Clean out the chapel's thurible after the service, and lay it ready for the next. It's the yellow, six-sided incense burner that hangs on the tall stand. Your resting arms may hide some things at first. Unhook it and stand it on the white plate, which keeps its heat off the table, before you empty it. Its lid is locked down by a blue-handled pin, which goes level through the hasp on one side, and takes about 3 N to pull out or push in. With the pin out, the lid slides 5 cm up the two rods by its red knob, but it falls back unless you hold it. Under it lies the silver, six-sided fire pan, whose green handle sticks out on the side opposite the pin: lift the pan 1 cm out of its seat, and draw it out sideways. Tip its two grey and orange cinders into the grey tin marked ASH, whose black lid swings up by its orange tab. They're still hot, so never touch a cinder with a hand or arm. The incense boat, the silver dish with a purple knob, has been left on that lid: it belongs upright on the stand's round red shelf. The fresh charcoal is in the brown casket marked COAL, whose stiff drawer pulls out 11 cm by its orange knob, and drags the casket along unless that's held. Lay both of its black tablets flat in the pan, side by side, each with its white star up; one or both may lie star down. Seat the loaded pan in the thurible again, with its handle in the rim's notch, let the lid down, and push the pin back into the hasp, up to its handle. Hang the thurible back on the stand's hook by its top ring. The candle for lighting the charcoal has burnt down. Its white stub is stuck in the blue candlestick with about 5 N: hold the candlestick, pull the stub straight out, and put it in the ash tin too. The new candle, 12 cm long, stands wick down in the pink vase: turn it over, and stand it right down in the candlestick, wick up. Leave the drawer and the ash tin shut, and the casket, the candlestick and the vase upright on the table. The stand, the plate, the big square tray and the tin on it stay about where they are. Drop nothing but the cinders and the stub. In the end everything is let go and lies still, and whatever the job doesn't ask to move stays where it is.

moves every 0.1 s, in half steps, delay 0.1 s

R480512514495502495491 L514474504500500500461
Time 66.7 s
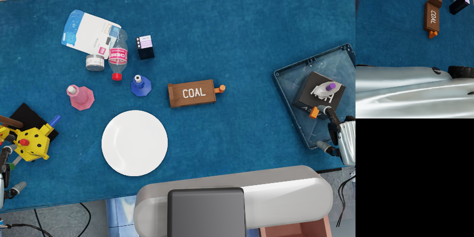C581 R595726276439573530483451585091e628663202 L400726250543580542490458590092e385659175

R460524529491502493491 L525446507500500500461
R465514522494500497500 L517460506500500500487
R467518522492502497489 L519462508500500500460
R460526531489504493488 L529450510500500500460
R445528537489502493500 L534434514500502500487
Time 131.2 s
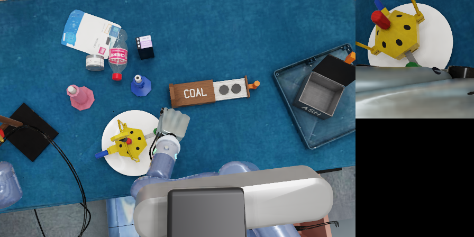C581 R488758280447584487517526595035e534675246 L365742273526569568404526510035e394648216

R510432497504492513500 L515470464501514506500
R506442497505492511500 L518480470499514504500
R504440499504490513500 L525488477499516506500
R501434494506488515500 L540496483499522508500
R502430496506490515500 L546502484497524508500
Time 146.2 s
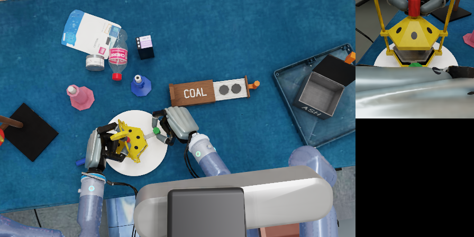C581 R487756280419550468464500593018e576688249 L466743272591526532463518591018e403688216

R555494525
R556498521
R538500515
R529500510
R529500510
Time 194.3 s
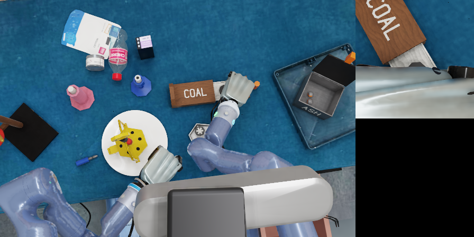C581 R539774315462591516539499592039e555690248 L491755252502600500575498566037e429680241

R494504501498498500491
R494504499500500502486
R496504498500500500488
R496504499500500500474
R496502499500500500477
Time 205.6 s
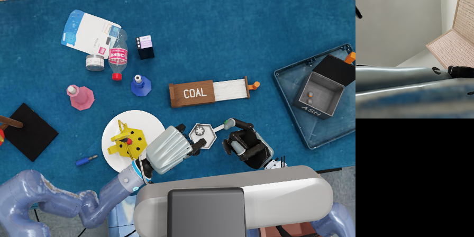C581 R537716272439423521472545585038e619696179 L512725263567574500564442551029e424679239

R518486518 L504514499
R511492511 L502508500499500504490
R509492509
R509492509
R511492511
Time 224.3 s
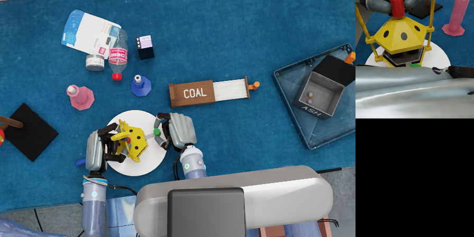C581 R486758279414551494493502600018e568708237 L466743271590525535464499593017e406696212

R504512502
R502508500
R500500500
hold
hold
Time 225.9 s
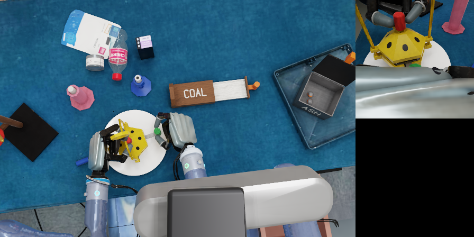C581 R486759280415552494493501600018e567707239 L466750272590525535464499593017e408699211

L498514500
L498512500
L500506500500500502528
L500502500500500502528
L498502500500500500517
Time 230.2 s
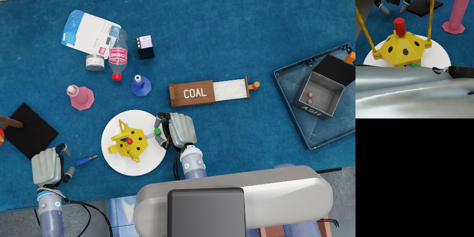C581 R486759279415552494493501600019e567707239 L420768257547587517466499594033e397685210

L519532506
L517526506
L514522504
L508514503
L508510503
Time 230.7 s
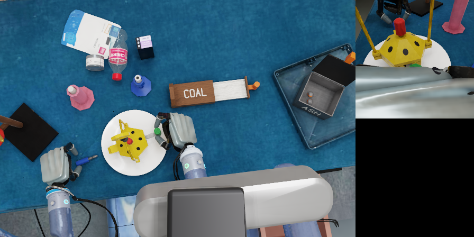C581 R486759279415552494493501600019e567707239 L424774258547587517467499594033e400691210

L508510503
L508512503
L506514503
L506512503
L506506503498498500490
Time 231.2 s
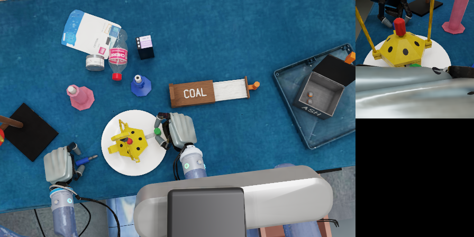C581 R486759279415552494493501600019e567707239 L425777258547587517467499594033e402693210

L504504502498498500490
L506504501500500500490
L506504501500500500494
L504504501500500498483
L500502502500500498486
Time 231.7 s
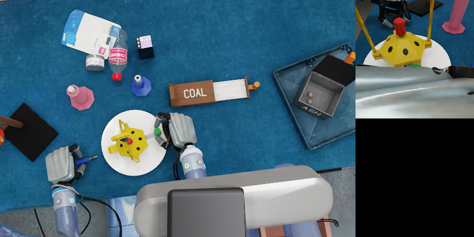C581 R486759279415552494493501600019e567707239 L426778258547587517466500594016e403694210

L500500502500500500492
L500500500500500500492
L500500500500500500492
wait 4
L502482502
L504462502
L523454511
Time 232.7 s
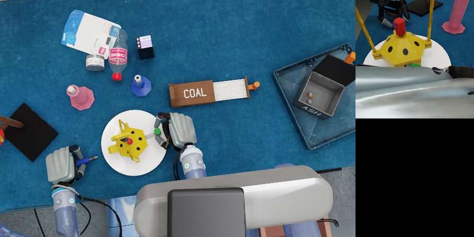C581 R486759279415552494493501600019e567707239 L427776258547587516466501594013e402693211

L543458513502500498492
L539474511
L521488507
L512494503
L516494504502500498492
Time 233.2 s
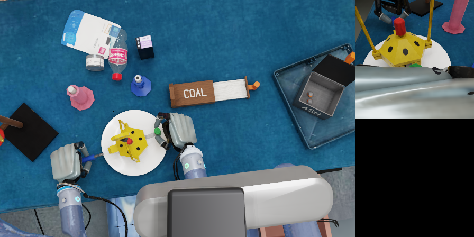C581 R486759279415552494493501600019e567707239 L433770260547586517466500594013e403691213

L513494506
L511494505
L506496503
hold
hold
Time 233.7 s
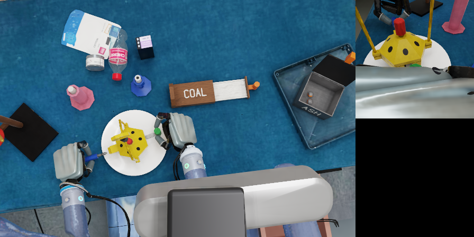C581 R486759279415552494493501600019e567707239 L435769260548586518466500594013e404692214

hold
L505498505
L511498507
L511498507
L511498505
L511498505
L511500505
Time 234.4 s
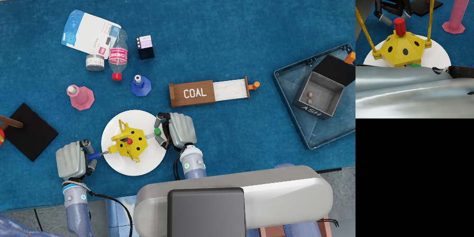C581 R486759279415552494493501600019e567707239 L437768261548586518466499594013e405693215

L511500505
L513498506
L511498505
L511500505
L511500505
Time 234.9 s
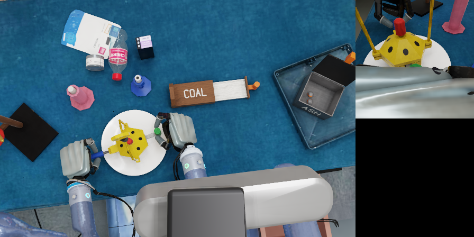C581 R486759279415552494493501600019e567707239 L440768262548586518466500594013e406694216

L511500505
L511500505
L513498506
L511498505
L511498505
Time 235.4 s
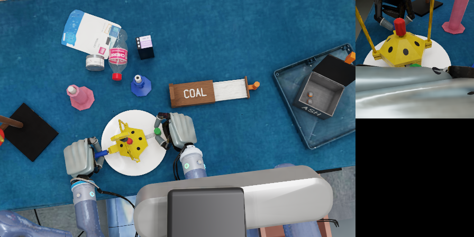C581 R486759279415552494493501600019e567707239 L442768263548586518466500594013e408695216

L513500506
L513500506
L510500503
L506500503
L506500503
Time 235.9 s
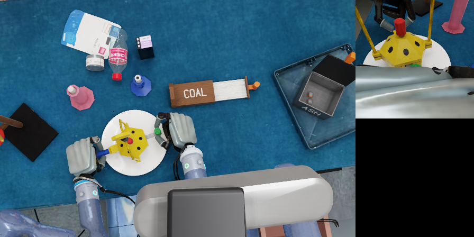C581 R486759279415552494494501600019e567707239 L444768264548586518466499594013e410696217

L506500503
L506498503
L506498501
L504500501
L504500501
L504500501
L504500501
L504500501
L504498501
R498500500500500502526 L504498501500500498527
R498500500500500502526 L504500501500500498527
R500500500500500502515 L504500501500500498516
R504500502502500500505 L498500500500498500506
R504500502 L496500499
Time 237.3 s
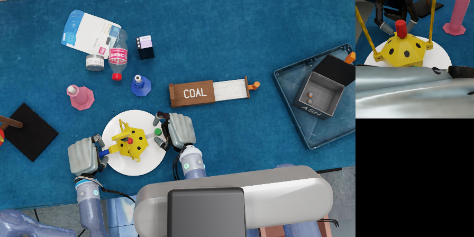C581 R486759279414551493493502600032e567707238 L445768264549585518466500594029e410696217

R506500503 L494500499
R505500505 L494500499
R505500505 L494500501
R505500505 L494500501
R505500505 L494500499
R505500505 L494500499
R505500505 L494500499
R504500502 L494500499
L494500499
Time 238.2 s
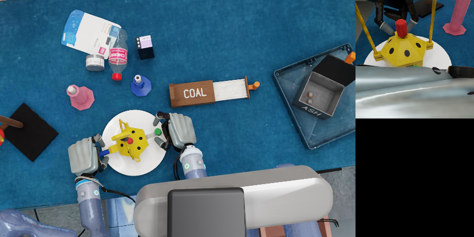C581 R486759279414551493492501600033e568707238 L446768264549585518466500594029e410696217

L496500499
hold
hold
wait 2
R524486503 L486478496
R546472504 L475456491
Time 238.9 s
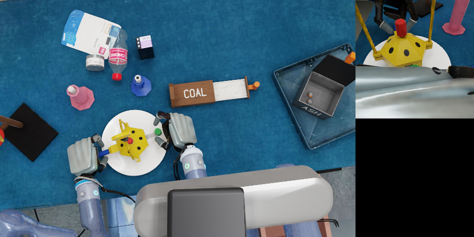C581 R487758279414551493493501600033e569706239 L445767264549585518466500594029e409696217

R565472508 L478446495505500489500
R569480509 L494448499509500479500
R552488507e539470513 L498466500506500485500
R542496505e531474510 L506470501508500481506
R544500504 L514466502512498471506
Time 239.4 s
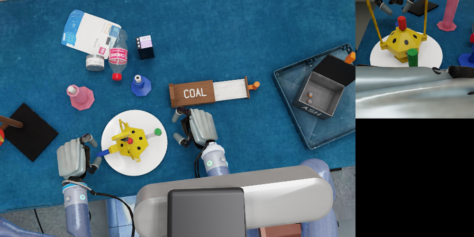C581 R501753281414551494493501600033e581700241 L443756263559577523465499594030e402689215

R532500504 L516462502512498467505
R508500501 L516462502512500467505
R494498497 L516462502514500470506
R498498498 L516462502514500470505
L518462502512500469505
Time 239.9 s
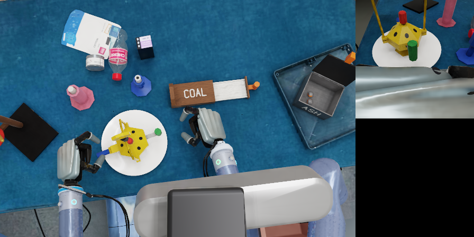C581 R506753282415552494493501600033e586698241 L446747264577556532462499593033e398686210

L516462502512500469505
L516462502514500470500
L516464502512498471500
L510480501506500483500
L512482502506500485500
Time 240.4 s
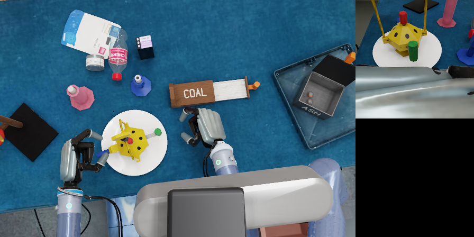C581 R506753282414551494493501600033e586698241 L450737265588527538460499592035e395686206

L512478502508500481500
L510476501508500481500
L508486501505500489500
L508488503505500491500
L506488503503500490500
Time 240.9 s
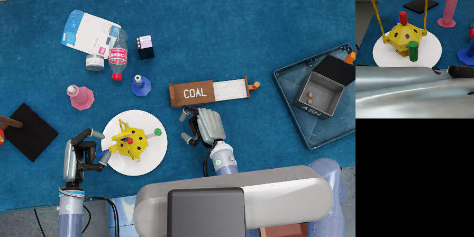C581 R506753282414551494493501600033e586698241 L453732266591511540460499592035e395687204

L506488501503500490500
L508488501505500489500
L508488501505500491500
L506488501503500492500
L502492500
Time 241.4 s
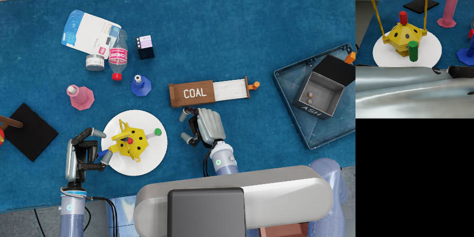C581 R506753282414551494493501600033e586698241 L454729266591502541459500591035e396689203

hold
hold
hold
L517498508
L532500516
L527498511
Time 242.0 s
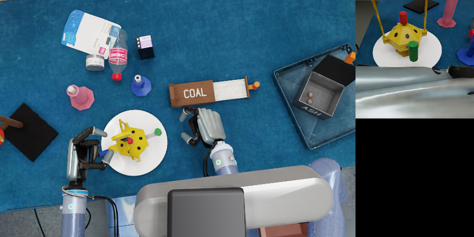C581 R506753282414551494493501600033e586698241 L456729267591501541459500591035e397690203

L523498509
L523500511
L527498511
L517500508
L513500506
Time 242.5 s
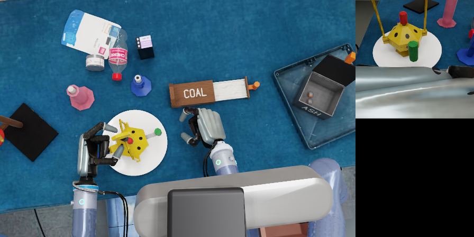C581 R506753282414551494493501600033e586698241 L462728269591501541459500591035e400693206

L513500506
L513498508
L513500508
L513500506
L510500503
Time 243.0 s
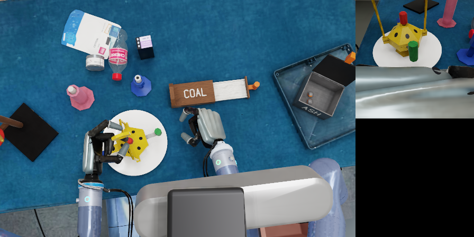C581 R506753282414551494493501600033e586698241 L465728271591500541459500591035e402695207

L504500502500498500462
L502500502500498500462
L500500502500500500489
L500500500500500500488
L502500500500500500488
